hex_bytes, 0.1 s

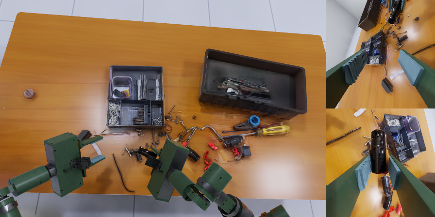R 40 810 174, -32 79 52, 34 -42 84, 28. L -128 777 185, 66 55 52, 9 63 -77, 59. Camera 918, 8 92 38, 100 -9 0

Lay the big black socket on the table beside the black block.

91283385C7B087A6C3FFF8447DB8187F481882D549
